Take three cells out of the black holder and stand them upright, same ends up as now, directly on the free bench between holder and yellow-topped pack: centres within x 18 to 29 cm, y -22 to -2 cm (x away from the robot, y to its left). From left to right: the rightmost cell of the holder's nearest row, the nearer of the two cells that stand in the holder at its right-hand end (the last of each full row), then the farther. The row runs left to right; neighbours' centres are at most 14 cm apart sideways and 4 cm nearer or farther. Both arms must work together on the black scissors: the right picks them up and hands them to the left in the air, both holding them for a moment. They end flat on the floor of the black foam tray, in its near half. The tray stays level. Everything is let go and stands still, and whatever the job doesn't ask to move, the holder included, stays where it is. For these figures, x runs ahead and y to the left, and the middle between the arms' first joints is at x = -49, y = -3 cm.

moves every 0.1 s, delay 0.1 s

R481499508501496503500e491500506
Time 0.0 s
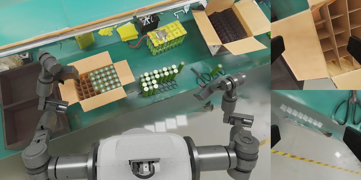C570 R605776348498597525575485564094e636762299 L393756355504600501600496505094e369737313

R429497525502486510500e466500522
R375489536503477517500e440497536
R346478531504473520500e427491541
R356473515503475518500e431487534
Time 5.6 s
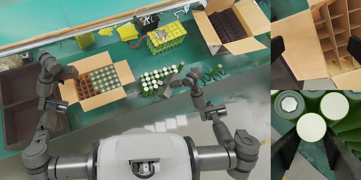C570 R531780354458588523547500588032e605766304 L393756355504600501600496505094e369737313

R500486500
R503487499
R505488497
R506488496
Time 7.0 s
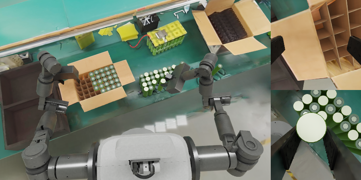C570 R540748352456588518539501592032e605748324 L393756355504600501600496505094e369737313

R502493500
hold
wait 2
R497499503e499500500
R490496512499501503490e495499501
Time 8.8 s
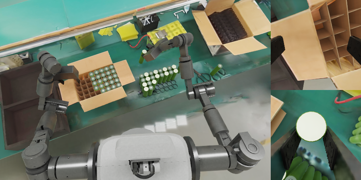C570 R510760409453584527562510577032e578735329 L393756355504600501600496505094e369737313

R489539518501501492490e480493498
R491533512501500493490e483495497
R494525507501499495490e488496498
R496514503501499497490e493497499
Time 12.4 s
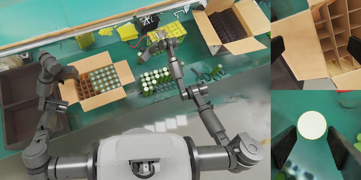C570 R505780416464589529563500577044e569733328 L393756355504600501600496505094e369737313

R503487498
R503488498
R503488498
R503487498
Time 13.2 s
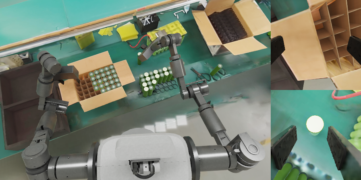C570 R506769414464589529563500578044e569731329 L393756355504600501600496505094e369737313

hold
hold
hold
R505500499e503502500
R517499496499499502500e512508499
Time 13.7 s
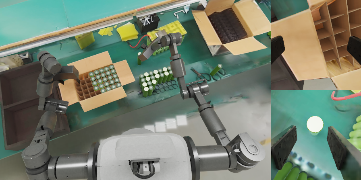C570 R507768414464589529563500578044e570731329 L393756355504600501600496505094e369737313

R534498491498498503500e525516498
R550499485498498504500e536523495
R562500478499497504500e544529491
R571501470500495502500e550531486
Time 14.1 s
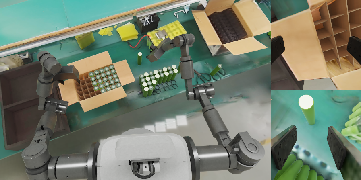C570 R520766410459587527561504579044e579737329 L393756355504600501600496505094e369737313

R574502462500494500500e551530483
R574504457501494499500e551528479
R567505455502494497500e548525477
R556506457501494496500e541519479
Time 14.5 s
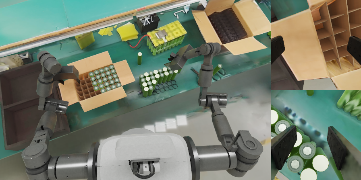C570 R554766393456587524552504585044e602750321 L393756355504600501600496505094e369737313

R543504465501495496500e532513483
R526503478501497497500e519508489
R510502493e507503496
R502501499
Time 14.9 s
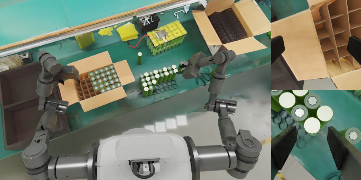C570 R570768382459588522548500588044e614755315 L393756355504600501600496505094e369737313

hold
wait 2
R499506500
R498510501
R498511501
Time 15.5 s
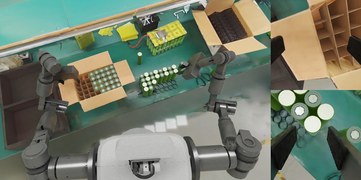C570 R570769382459588523547500588044e614756314 L393756355504600501600496505094e369737313

R498511501
R498510500
R498509500
R499507501
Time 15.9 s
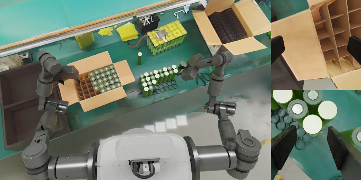C570 R569773382459588523547499588044e614758312 L393756355504600501600496505094e369737313

R499507500
R499506500
R499506500
R499505501
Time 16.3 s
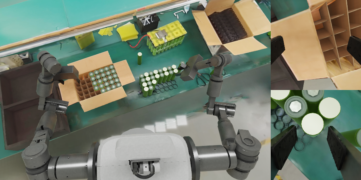C570 R568775382459588523547499588044e614759311 L393756355504600501600496505094e369737313

R499505500
R499504500
R499504500
R499503501
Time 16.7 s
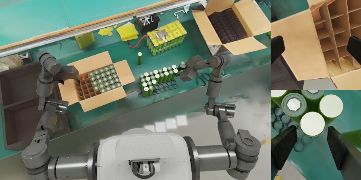C570 R568777382459588523547499588044e614760310 L393756355504600501600496505094e369737313

R499503501
R499502501
R499502500
R499502500
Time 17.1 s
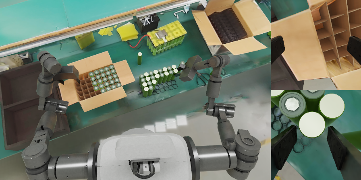C570 R568778383459588523547499588044e614760310 L393756355504600501600496505094e369737313

R499502501
R499502501
R498502501
R498503500
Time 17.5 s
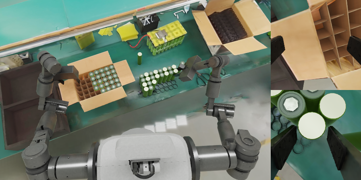C570 R567779383459588523547499588044e614761310 L393756355504600501600496505094e369737313

R499503500
R499502501
R499502501
hold
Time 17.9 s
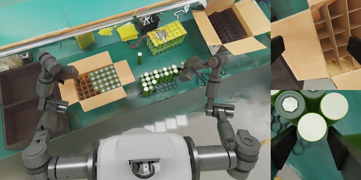C570 R567780383459588523547499588044e613761309 L393756355504600501600496505094e369737313

hold
hold
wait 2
R500500500499500500460
R500500500499500500460
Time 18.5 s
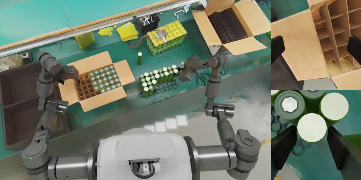C570 R567780383459588523547500588038e613761309 L393756355504600501600496505094e369737313

R500500500500500500469
R500500500500500500469
R500500500500500500469
R500494500
R500488500
R500486500
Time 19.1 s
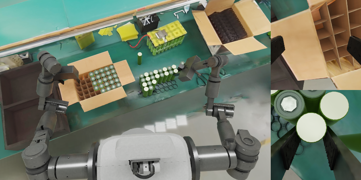C570 R567780383459589522547500588032e613761310 L393756355504600501600496505094e369737313

R503487498
R505488497
R507488497
R505492498
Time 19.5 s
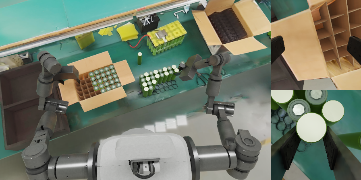C570 R567775382459589521547501588032e613759312 L393756355504600501600496505094e369737313

R502496500
hold
hold
hold
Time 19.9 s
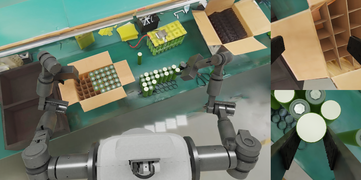C570 R568773381459589521547501588032e614757314 L393756355504600501600496505094e369737313

hold
R503489501e503493507
R510460503500501501490e509477522
R519431503500502501490e516459535
R525418499501503500490e520448539
R525424495502503499490e519449533
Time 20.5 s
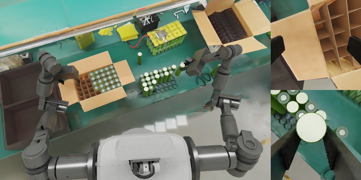C570 R574753382458588522549502587032e618747322 L393756355504600501600496505094e369737313

R518448495e513464521
R507480498e505485508
R502496500
hold
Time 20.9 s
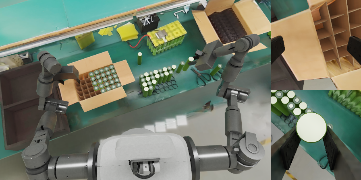C570 R580735381459588524551500586032e622734331 L393756355504600501600496505094e369737313

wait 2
R495501505500501501490e496500501
R481505519499502503490e485502503
R464512536499504505490e472503504
R449520548499506507490e460505504
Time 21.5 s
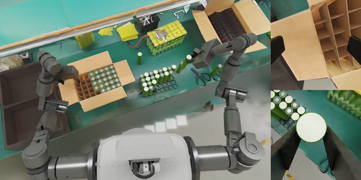C570 R575737387457587525553502584032e618734331 L393756355504600501600496505094e369737313

R438531553498507506490e450506503
R432542552498507503490e444505500
R431550545499506499490e443504497
R430556535499503497490e443502494
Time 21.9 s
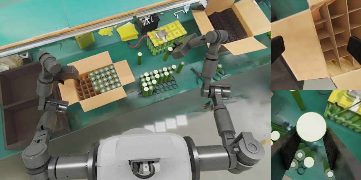C570 R548751409455585528562507578032e597736331 L393756355504600501600496505094e369737313

R434556523500501495490e447501492
R443548513502500494490e455501490
R457538505501499494490e467500492
R474523501501499496490e480498495
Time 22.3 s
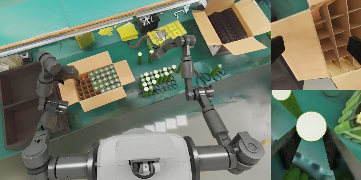C570 R523775417462588529564502577032e578737328 L393756355504600501600496505094e369737313

R489508500e492500498
R498501500
hold
hold
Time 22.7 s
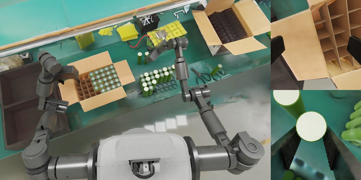C570 R517779416464589529563500578032e573737326 L393756355504600501600496505094e369737313

hold
R500501500
R500502500
R500503500
R500503500
R500503500
R500503500
R500502500
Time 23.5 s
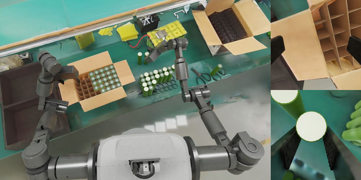C570 R517780416464589529563500578032e573738326 L393756355504600501600496505094e369737313

R500502500499499501490
R500503500
R500503501
R500502500
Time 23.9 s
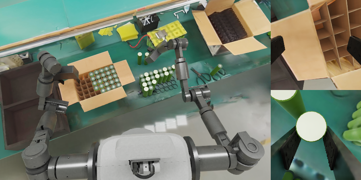C570 R518781416463589528562501578032e573738326 L393756355504600501600496505094e369737313

R500502500
R500502500
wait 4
R500501500500500500514
R500501500500500500512
R500500500500500500506
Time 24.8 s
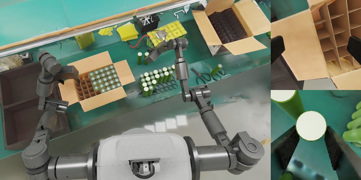C570 R517781417463588529562501578041e573738326 L393756355504600501600496505094e369737313

hold
hold
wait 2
R501494499
R502489498
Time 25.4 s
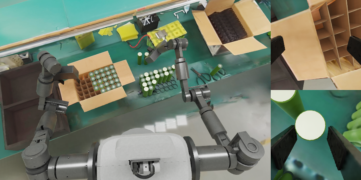C570 R517781417463588529562501578044e574738326 L393756355504600501600496505094e369737313

R503487498
R503486498
R503488498
R503488498
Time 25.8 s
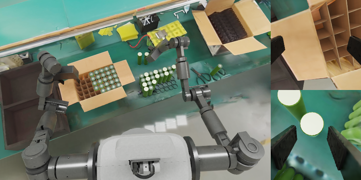C570 R519776416463588528562501578044e574737327 L393756355504600501600496505094e369737313

R503487498
R503487498
R503486498
R502488498
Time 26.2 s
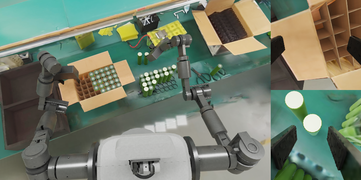C570 R520770415463588528562501578044e574735328 L393756355504600501600496505094e369737313

R501494499
hold
hold
hold
